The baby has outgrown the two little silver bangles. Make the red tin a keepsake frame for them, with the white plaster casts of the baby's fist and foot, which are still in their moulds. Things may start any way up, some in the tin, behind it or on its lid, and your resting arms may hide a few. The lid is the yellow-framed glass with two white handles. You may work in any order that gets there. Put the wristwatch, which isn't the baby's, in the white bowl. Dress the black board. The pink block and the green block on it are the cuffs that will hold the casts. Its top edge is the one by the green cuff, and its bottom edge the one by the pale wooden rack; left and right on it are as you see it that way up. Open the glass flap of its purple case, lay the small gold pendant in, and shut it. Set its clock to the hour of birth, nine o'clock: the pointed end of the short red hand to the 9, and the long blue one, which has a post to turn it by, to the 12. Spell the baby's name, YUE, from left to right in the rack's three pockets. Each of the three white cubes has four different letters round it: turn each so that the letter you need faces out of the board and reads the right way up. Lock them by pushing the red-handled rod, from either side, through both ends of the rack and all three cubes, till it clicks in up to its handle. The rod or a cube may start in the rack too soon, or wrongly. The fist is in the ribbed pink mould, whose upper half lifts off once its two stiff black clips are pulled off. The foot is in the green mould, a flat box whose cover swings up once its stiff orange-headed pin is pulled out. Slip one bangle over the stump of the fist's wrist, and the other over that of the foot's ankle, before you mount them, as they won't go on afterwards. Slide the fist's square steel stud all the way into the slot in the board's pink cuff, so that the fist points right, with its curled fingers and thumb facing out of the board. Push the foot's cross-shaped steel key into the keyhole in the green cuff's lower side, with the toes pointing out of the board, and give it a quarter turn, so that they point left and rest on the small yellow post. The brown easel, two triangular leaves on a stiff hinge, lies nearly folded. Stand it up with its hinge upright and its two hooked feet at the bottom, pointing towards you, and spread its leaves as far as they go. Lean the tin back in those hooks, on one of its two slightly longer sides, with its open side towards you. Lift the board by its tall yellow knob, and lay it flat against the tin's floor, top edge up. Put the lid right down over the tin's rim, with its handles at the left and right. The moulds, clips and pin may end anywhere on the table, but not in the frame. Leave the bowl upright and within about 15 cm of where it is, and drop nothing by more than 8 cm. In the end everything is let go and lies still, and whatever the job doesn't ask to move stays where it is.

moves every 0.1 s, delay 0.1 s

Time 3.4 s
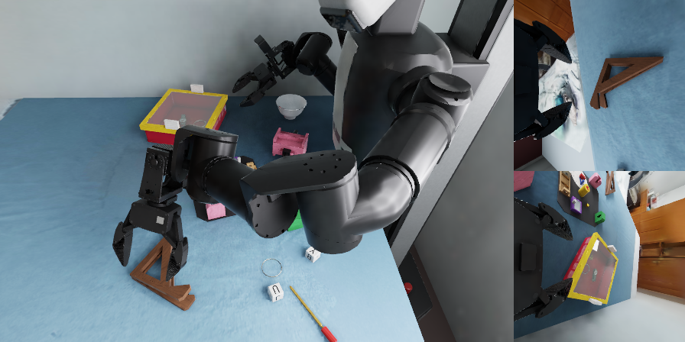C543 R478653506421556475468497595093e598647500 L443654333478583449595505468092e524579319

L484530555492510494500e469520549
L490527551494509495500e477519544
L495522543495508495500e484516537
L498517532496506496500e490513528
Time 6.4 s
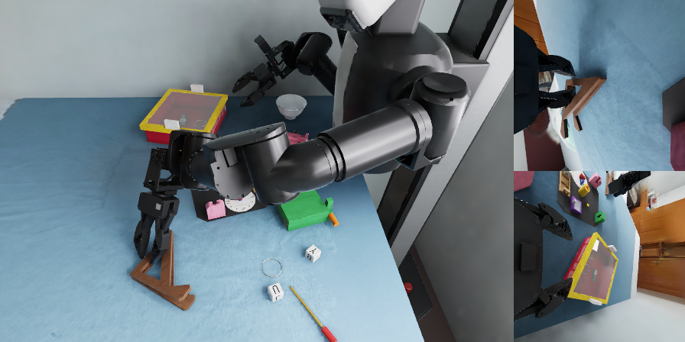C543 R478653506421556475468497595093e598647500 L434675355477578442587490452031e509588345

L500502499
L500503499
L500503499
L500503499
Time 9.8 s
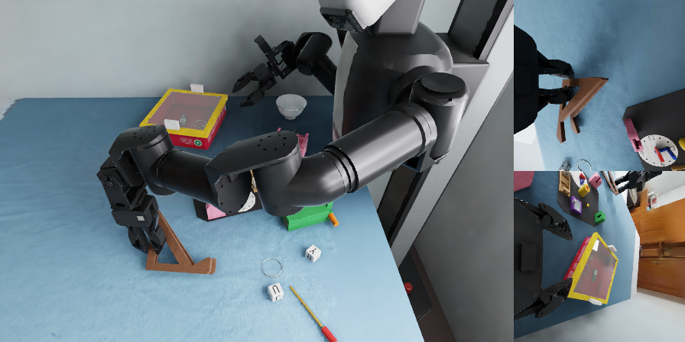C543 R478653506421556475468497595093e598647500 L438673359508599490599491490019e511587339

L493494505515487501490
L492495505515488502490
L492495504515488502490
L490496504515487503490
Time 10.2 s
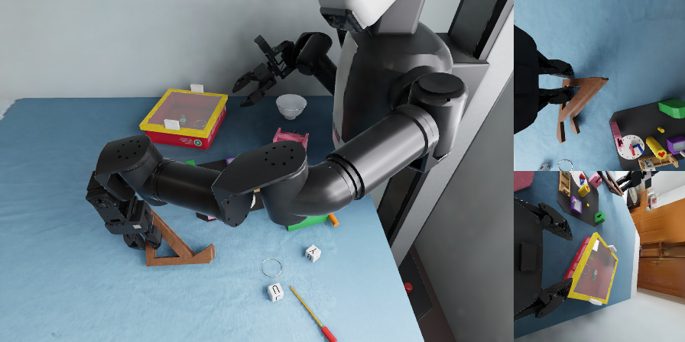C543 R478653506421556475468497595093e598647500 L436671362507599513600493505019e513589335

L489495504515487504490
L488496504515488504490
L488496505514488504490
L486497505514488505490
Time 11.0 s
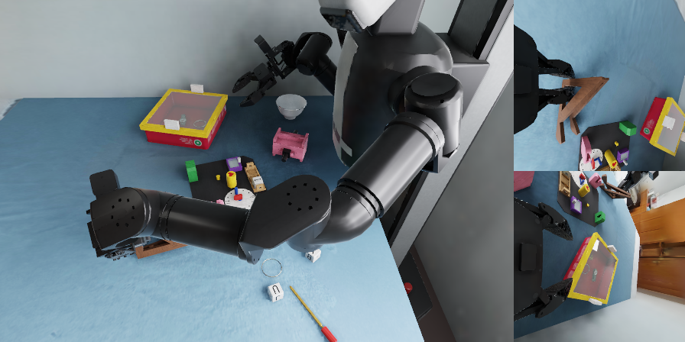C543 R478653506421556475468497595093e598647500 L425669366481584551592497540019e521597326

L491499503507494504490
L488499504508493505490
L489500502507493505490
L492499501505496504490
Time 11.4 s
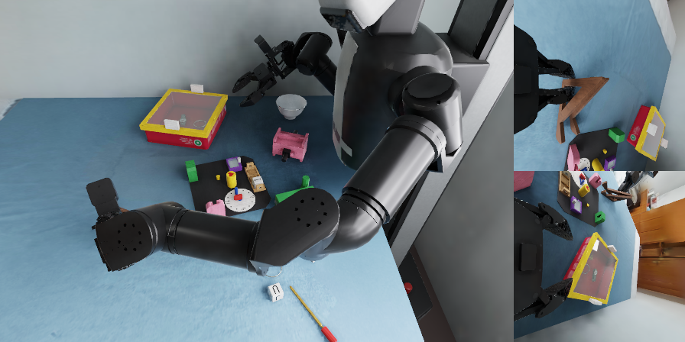C543 R478653506421556475468497595093e598647500 L421669367470576557588498548019e524600324

L493499502504496503490
L491500501504495504490
L492500501504496504490
L493500501504496503490
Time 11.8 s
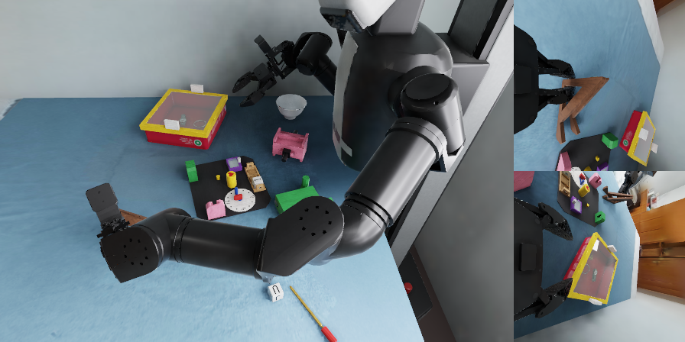C543 R478653506421556475468497595093e598647500 L418669368463571560584499553019e525603323

L493500501504496503490
L493500500503497503490
L495500499502498502490
L495500499501497502490
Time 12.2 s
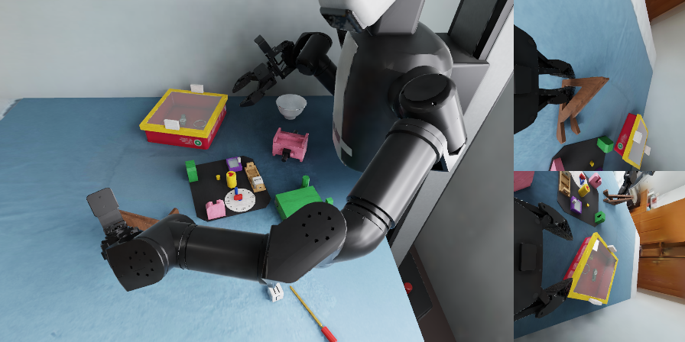C543 R478653506421556475468497595093e598647500 L416669368458566562582499557019e527605323

L495500500501497502490
L496500501502498502490
L496500500502498502490
L496501500
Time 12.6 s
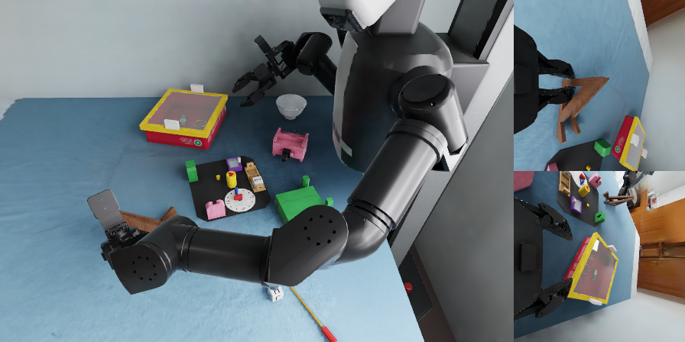C543 R478653506421556475468497595093e598647500 L415669369455564562581500559019e527606323

L495500500501498501490
L495500500501498502490
L496500499501498502490
L497501499501498501490
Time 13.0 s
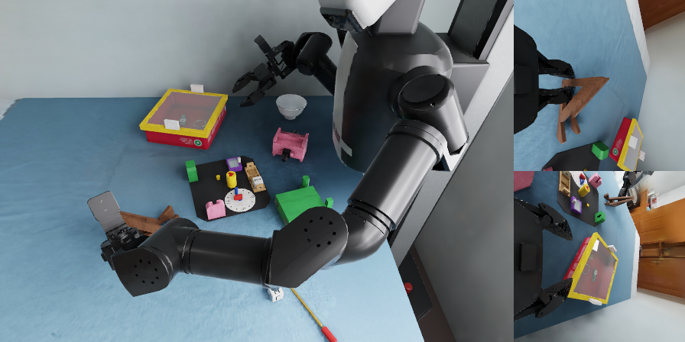C543 R478653506421556475468497595093e598647500 L413669369452562562579500561019e528607323

L496500500501498501490
L496500500501499502490
L496500500501499502490
L496501499501498501490
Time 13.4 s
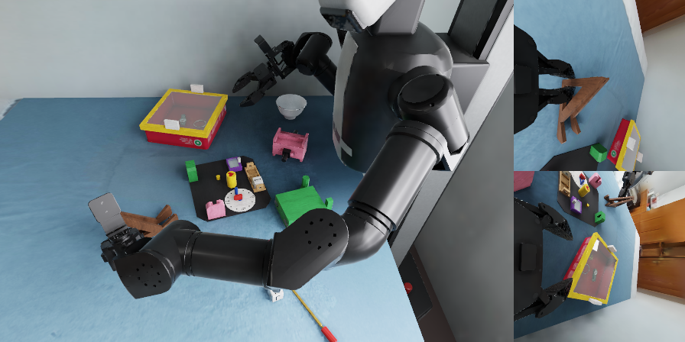C543 R478653506421556475468497595093e598647500 L412669369450560562578500563019e528608323

L496500500501498501490
L496500500502498502490
L497500500
hold
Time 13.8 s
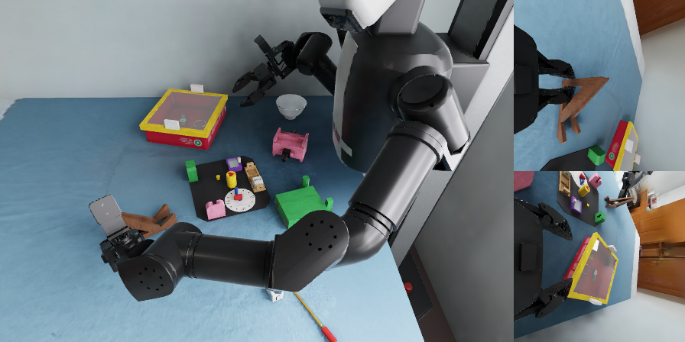C543 R478653506421556475468497595093e598647500 L411669369447558562577500564019e529609324

hold
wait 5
L500500499501500501490
hold
L501501499502500500490
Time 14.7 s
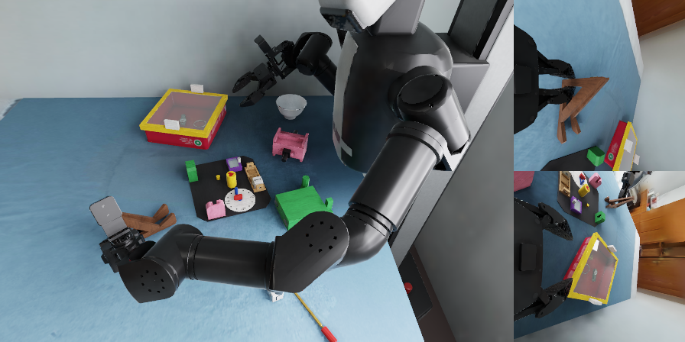C543 R478653506421556475468497595093e598647500 L411669369446556563576501565019e529609324

L501501499502500500514
L501501499501500500513
L501500500500500500510
L500498501
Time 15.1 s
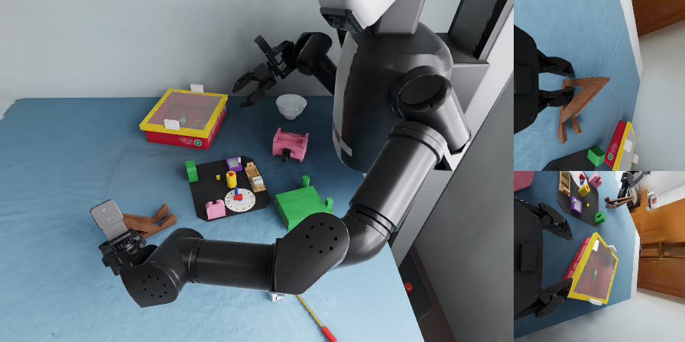C543 R478653506421556475468497595093e598647500 L411670368446555563576500565028e529610324

L500498502
L500498502
L500498502
L504495497
L507491494
L508490490
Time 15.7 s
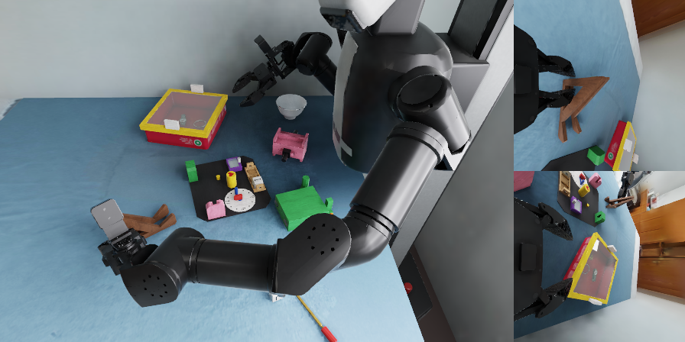C543 R478653506421556475468497595093e598647500 L412669368446555563576500565029e530610323

L508491491
L509491491
L509491492
L505494495
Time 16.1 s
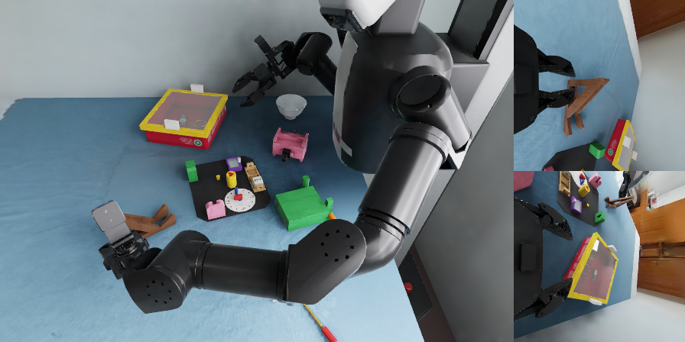C543 R478653506421556475468497595093e598647500 L415666364446555563576500565029e533608318

L502497499
L501499502
L501499501
L501499501
L501499501
L501499501
L501499501
L501499501
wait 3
L503494500500499499500
L506489500500498498500
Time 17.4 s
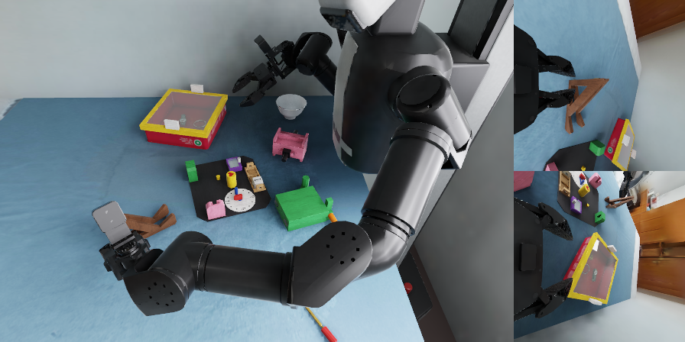C543 R478653506421556475468497595093e598647500 L416664363446556563576500565029e535607317

L507486500500497499500
L507485500500497499500
L507487501500497499500
L507486500499497499500
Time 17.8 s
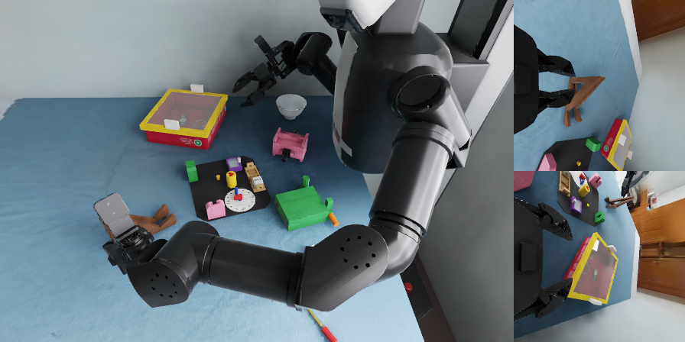C543 R478653506421556475468497595093e598647500 L419660363445557561573497568029e538604313

L508487501499497498500
L506487500500497499500
L505486501500497499500
L506487500499496497500
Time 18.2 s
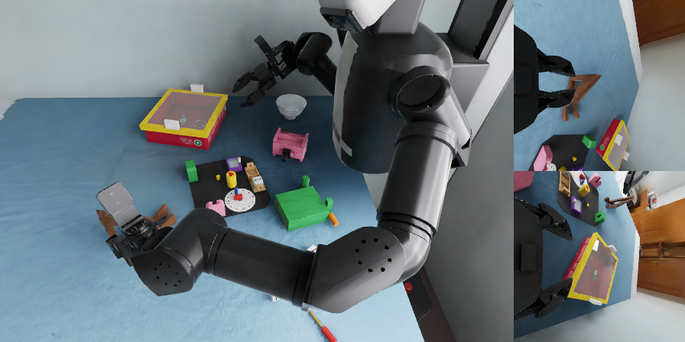C543 R478653506421556475468497595093e598647500 L422655363444559558570496572029e541602310

L507486501500496497500
L506483500500496498500
L507485499499496498500
L506484500499497498500
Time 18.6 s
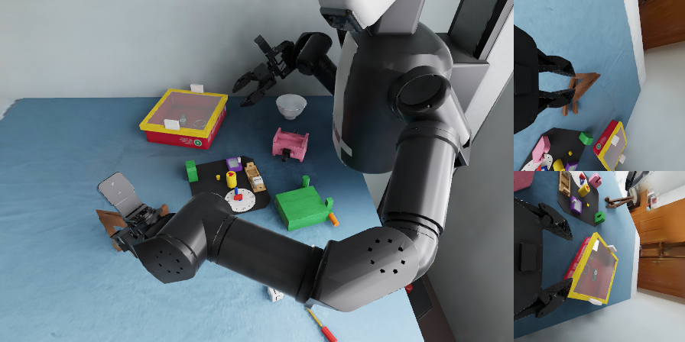C543 R478653506421556475468497595093e598647500 L426651363443562554565492576029e542599308

L506485500500497497500
L503489500
L503489500500497498500
L506489500499495496500
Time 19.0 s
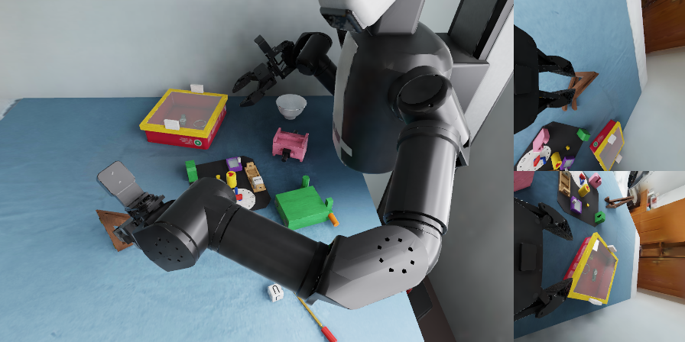C543 R478653506421556475468497595093e598647500 L429646363444564552561490579030e542597307

L506485501499495496500
L507484501500495496500
L507485501500495496500
L507486502499494494500
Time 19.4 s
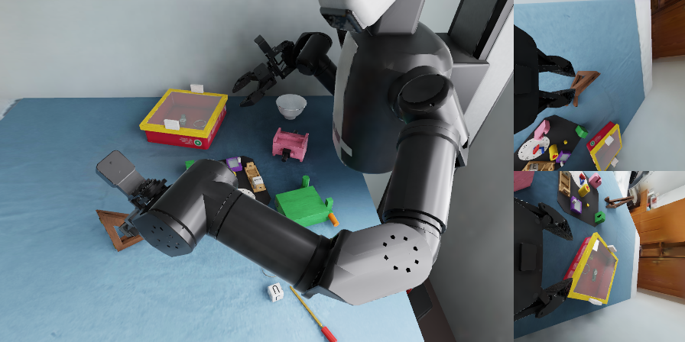C543 R478653506421556475468497595093e598647500 L432642363445569547554486583030e541595307

L507486503499493493500
L506485503499493493500
L504489501499495495500
L504491502499493493493
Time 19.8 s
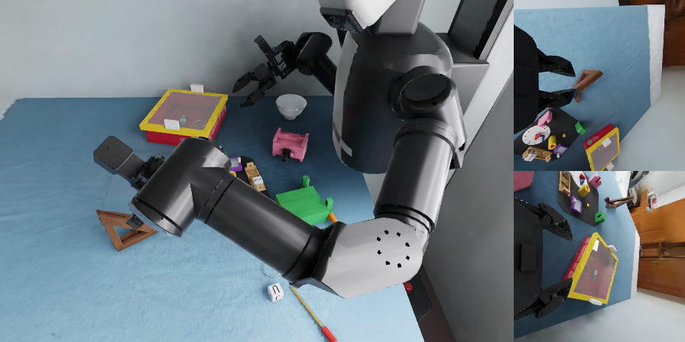C543 R478653506421556475468497595093e598647500 L436639364449575541545482588030e538594309

L508493502498489488493
L504493503499493492495e488487506
L502498503498492492500e491484504
L506502502496488488500
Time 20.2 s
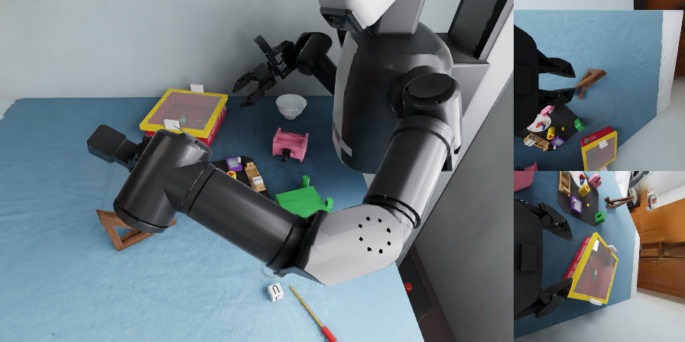C543 R478653506421556475468497595093e598647500 L439635366455582534531478593024e532591313

L505508505495487488500
L504511507495488489500
L503509505496492492500
L500509505497494494500
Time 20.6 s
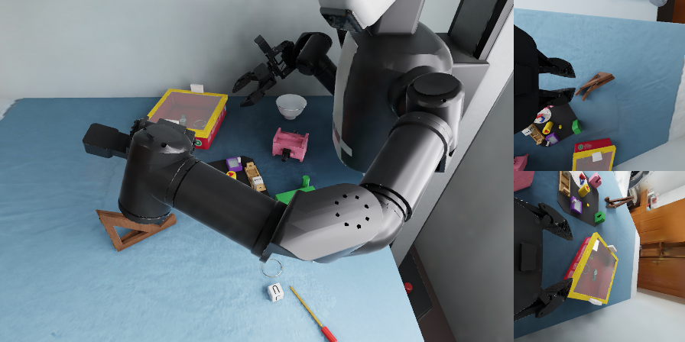C543 R478653506421556475468497595093e598647500 L442638368464591523512480597024e527588316

L499511505497492494500
L500513508496491494500
L500510507497493496500
L500509508498495497500e495493504
